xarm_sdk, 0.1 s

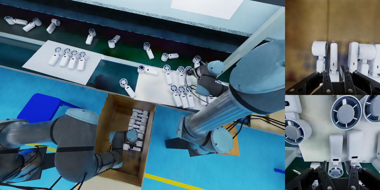R 485 -583 71, 48 -12 -87, 23 97 0, 58. L 64 -82 -321, -8 0 -100, 96 -28 -8, 34. Camera 19 -95 769, 41 -11 -90, -12 -99 6
right.set_servo_cartesian([484.6, -583.2, 70.9, -179.9, 29.7, 166.5])
right.set_gripper_position(561)
left.set_servo_cartesian([64.0, -81.7, -321.1, -175.4, 1.4, 74.0])
left.set_gripper_position(331)

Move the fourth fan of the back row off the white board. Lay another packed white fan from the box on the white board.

right.set_servo_cartesian([489.5, -584.8, 50.6, -179.9, 29.7, 166.5])
right.set_gripper_position(556)
left.set_servo_cartesian([61.1, -80.3, -340.7, -175.4, 1.3, 74.0])
left.set_gripper_position(333)
